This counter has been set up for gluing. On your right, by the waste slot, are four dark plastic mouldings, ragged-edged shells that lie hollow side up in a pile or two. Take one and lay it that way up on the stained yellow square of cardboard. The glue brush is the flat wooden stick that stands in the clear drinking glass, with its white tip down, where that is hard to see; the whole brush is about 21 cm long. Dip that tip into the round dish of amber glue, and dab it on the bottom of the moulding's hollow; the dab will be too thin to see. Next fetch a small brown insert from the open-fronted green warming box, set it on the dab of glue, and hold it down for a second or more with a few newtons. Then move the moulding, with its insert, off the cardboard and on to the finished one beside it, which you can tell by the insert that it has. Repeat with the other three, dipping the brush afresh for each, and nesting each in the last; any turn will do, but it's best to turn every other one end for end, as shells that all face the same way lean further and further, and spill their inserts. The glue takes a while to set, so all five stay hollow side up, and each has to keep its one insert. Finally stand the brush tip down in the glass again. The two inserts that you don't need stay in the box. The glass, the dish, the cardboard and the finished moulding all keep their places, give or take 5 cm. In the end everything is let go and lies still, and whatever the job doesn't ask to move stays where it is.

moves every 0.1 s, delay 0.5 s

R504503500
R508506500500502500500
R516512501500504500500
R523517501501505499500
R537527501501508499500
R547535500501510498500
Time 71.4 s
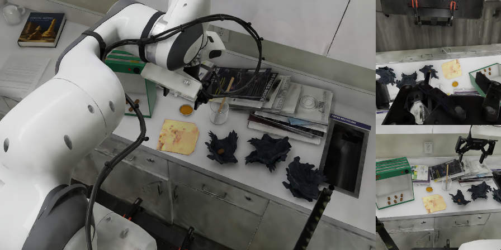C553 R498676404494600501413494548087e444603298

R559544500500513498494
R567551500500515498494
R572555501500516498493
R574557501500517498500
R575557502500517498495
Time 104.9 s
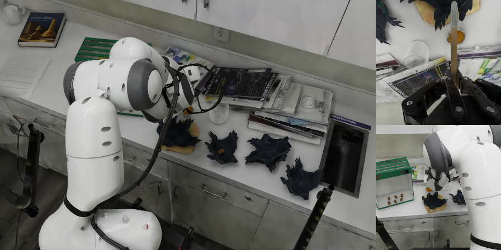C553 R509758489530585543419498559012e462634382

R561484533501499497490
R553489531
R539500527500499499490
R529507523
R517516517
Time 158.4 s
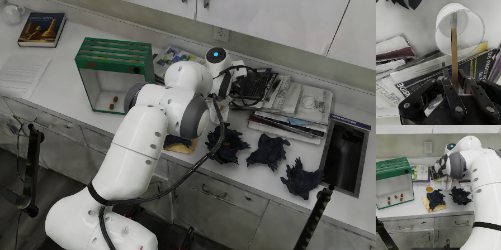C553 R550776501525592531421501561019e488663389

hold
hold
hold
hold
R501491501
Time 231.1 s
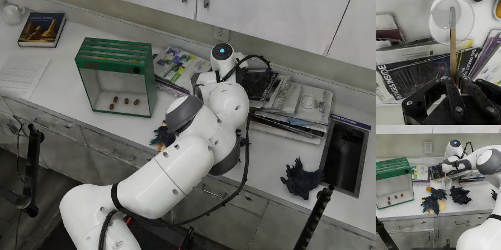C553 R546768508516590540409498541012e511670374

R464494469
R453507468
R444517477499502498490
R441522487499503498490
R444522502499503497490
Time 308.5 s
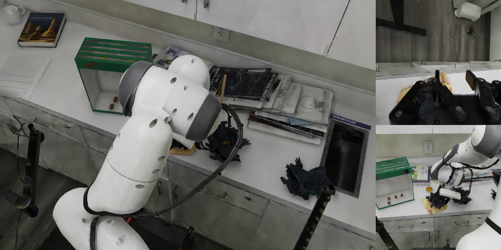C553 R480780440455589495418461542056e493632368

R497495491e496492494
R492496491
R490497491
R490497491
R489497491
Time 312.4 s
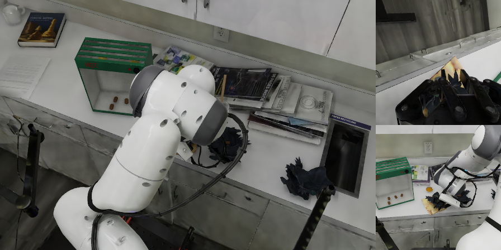C553 R485791444458590514433459561032e497638371

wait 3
R500492499
R500484499
R500472499
R500461499
R500458497
R498458493
R497466489497501501490
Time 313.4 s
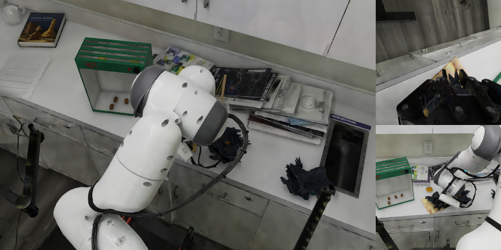C553 R485792444458590514432458561030e497639371

R496475487497501501490
R496481486497501502490
R495484486497501502490
R496485487497501502490
R496485488497501502490
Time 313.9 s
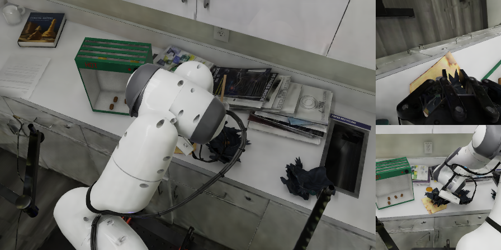C553 R486785447459590516431458559030e495635370

R498485491497501501490
R499487494
R500491497
R500497498
hold
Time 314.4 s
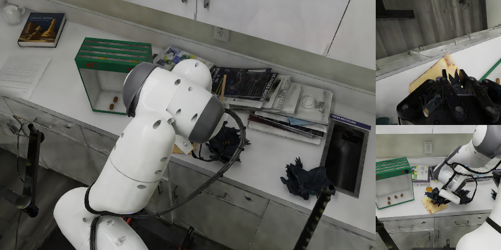C553 R485783446458589515432458560030e494633369

R501504500
R501504501
R502504502
R502504502
R502503502
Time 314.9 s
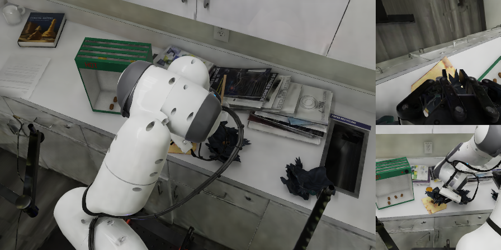C553 R485779444458589514433458561030e492629366

R502503502
R501503503
R501503503
R501503503
R501502503
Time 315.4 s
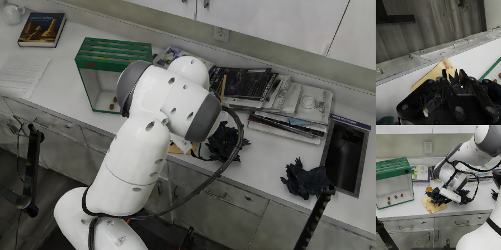C553 R484779443458590514432459561030e492629366

R502502503
R501501502
hold
hold
hold
hold
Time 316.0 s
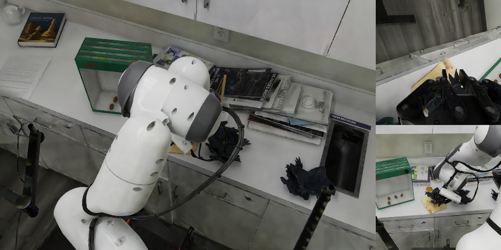C553 R485780444457589513432459561030e492629366

R497492500
R494483500
R491481498500497498490
R488479496500494497490
R484483489499485494490
R480487482498478491490
R479492475497472488490
R478495472496469486490
R479496472496467485490
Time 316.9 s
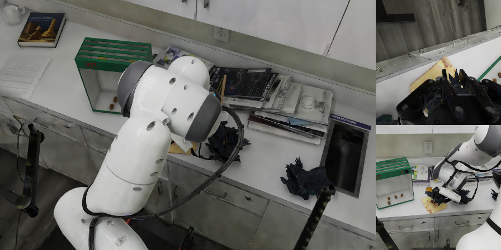C553 R485778445458590514431459560030e492629367

R480496475496466485490
R482495480498466485490
R484495484500467485490
R486495489503467486490
R487496493506467486490
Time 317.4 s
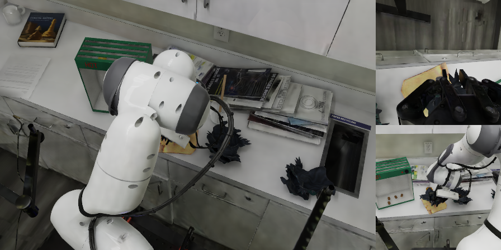C553 R478778442468595501412469536030e485627368

R488497498508466487490
R488497500509466487490
R488497504509465488490
R489496506509464488490
R490496508508465488490
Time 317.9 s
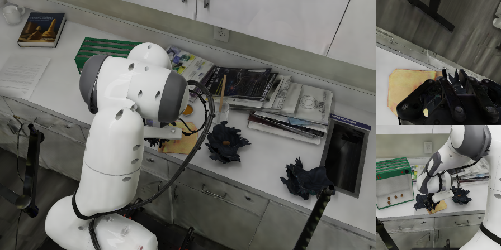C553 R471780439488599491401488494030e474625372

R491497508508466489490
R492498510506473491490
R492500512505479494490
R494501525505483496490
R496503538505484497490
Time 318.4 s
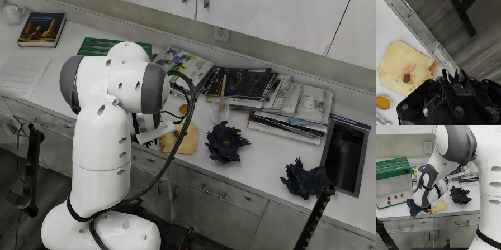C553 R467782442508600500412507453030e464625375

R499505548505484497490
R501508552505484497490
R500519544504487498490
R499530534502491499490
R498534523501493500490
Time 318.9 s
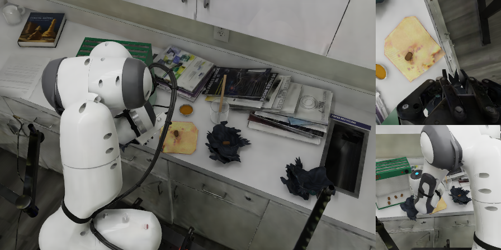C553 R464781447517598511430519431030e456626376

R498535516501495500490
R498529511501496500490
R499523508501496500490
R498514507501497500490
R498507506501497500490
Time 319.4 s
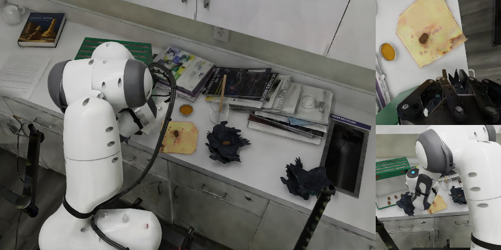C553 R464785461518597517440525424030e455633382

R498502505
R499500504
R499500504501498500518
R499500503501498500518
R499500502501498500518
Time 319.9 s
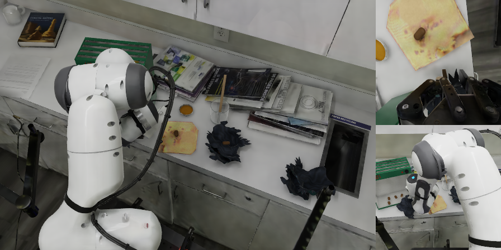C553 R464795464517597517441524423030e455641388

R499501500500498500512
hold
hold
hold
hold
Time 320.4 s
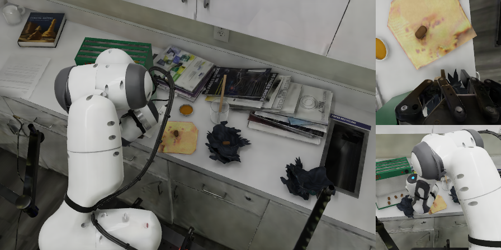C553 R464795465517597518442525423036e454642388

hold
hold
hold
hold
hold
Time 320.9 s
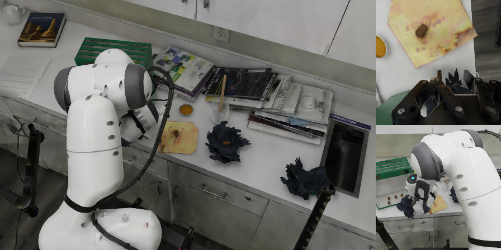C553 R464795465517597519443525421048e454642388

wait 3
R498491498
R497483496
R497473494
R498463490
R502464487501504503500
R507468484502508505500
R518475482505515510500
R526481482508520515500
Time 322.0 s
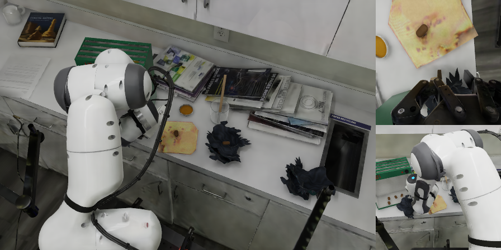C553 R464794465517597519443525422048e454641388

R533485481510524518493
R537486481511527520493
R537486482512528521492
R535485484512529521500
R532486486512529521495
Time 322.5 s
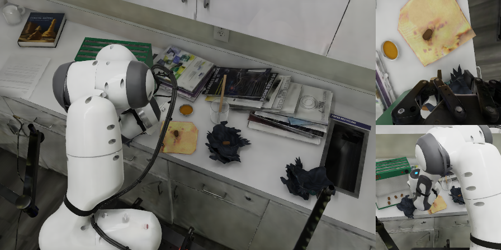C553 R467786465513596523436526428048e458635384

R530488489512529522500
R521494493511526520500
R514501497509523518500
R505511504506515513500
R499519510503509509500
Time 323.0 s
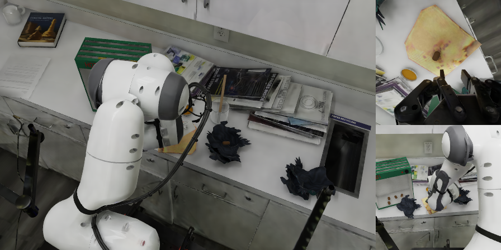C553 R483783460500593536412517456038e477635380

R495520515501505506500
R494519518501504504500
R494512515501503503500
R494507511501502502500
R495503508
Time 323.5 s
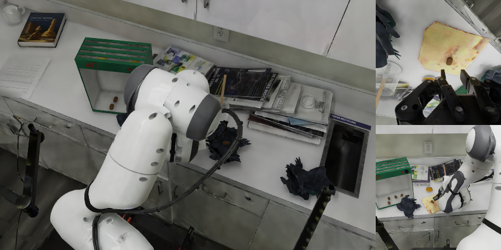C553 R494783457495587548402504482035e494639374

R495500506
R496499505
R495499504
R496500503
R497500502
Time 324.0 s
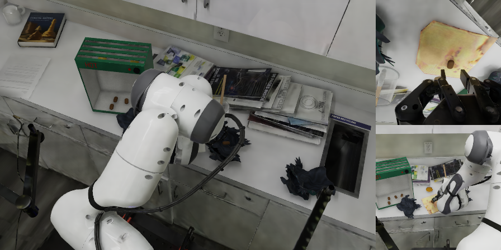C553 R494788460494587549401501485035e496645376

hold
hold
hold
R499509502499502500500
R499517506499503500500
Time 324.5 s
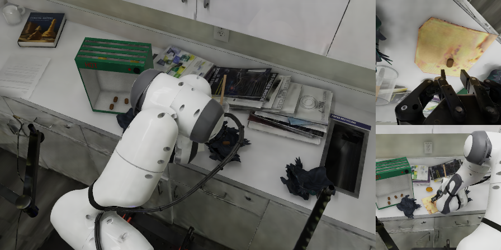C553 R493788462493587550401501485035e496645377

R499516506
R499519508500503500500
R500518508501503500500
R502515507501503499500
R502514507
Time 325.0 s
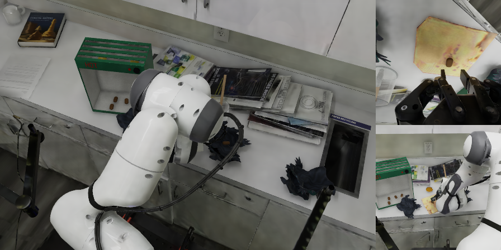C553 R492789462493587549401500487035e495646378

R502512507
R502510507
R503507505
R503508504
R503508504
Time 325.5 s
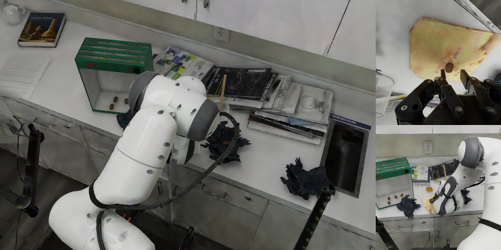C553 R491795464494587549400499490035e494651381

R503509504
R502507504
R502505502
R503503501
R503501500
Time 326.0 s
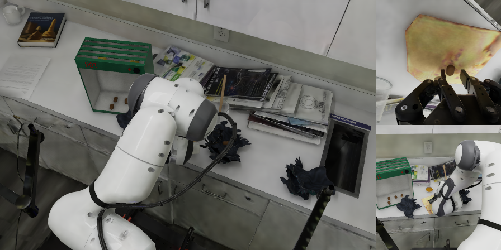C553 R491798466495587549400499491035e493654383

R503501500
R503501499500500499464
R502500499500500499464
R501500500500500499467
R500500500500499500477
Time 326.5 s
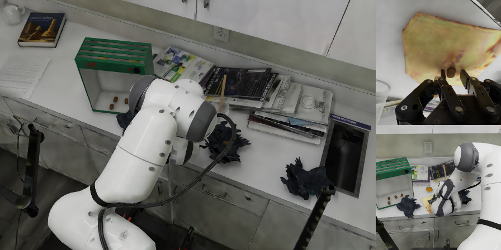C553 R491800467495587550400499491035e493656384

R500500500500499500483e504500498
R500500499500499500483
R500500499500499500483
hold
hold
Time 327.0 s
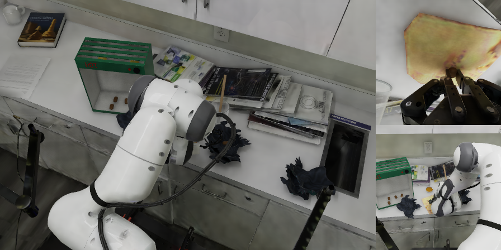C553 R492800467496587550400500492017e492657385

hold
hold
hold
hold
hold
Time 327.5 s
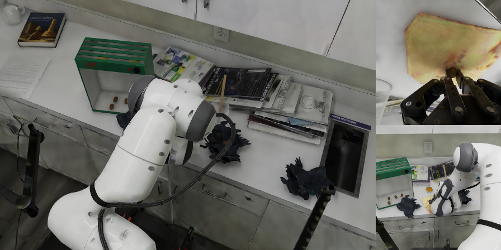C553 R492800468496587550400500491017e492657385

hold
hold
R500491499
R500482499
R500469498
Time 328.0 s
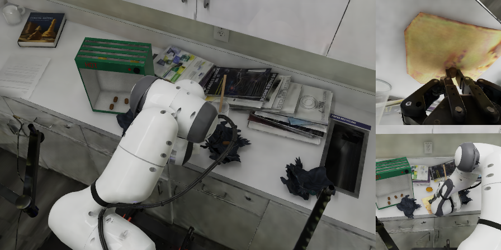C553 R492800468495586550400500491017e493656384

R501458497
R504451494
R507448491498501499490
R519455484497506500490
R529463478497511500490
R545470471497518501490
R556474467498523501490
R568476463498528501490
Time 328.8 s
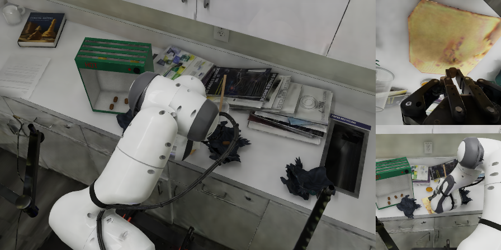C553 R492791469495586552400500491017e494651381

R575476462499530500490
R578478462500531500490
R578480463501532500490
R578482464502532501490
R578483466502532501490
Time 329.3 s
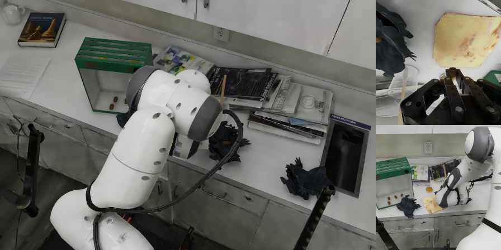C553 R507782462504587550400500507017e494640375

R578485467502532501490
R580487469502532500490
R579492472502532500490
R577497475502531500490
R568504482502528500490
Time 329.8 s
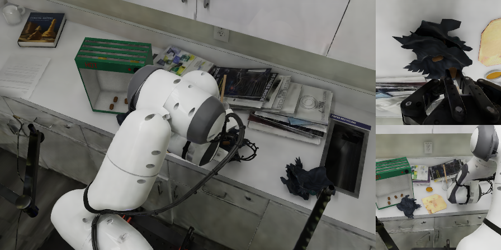C553 R537778447522588543410501544017e495636370

R560511488502525500490
R545522497502518500490
R534531504502512500490
R523540509502507499490
R518545512502504499490
